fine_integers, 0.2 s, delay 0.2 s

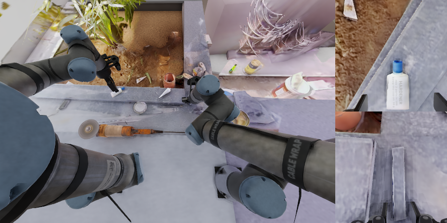R 439 -124 21, 26 2 -97, 7 -100 0, 34. L 496 352 97, 0 0 -100, -84 -54 0, 87. Camera 116 4 648, 37 3 -93, 3 -100 -2
43877,-12360,2108,-30986,-1127,-4087,3353,49578,35164,9732,-27526,15117,41,8741

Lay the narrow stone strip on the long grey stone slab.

43869,-12404,1927,-30984,-1127,-4032,0,49575,35166,9727,-27523,15117,42,8732
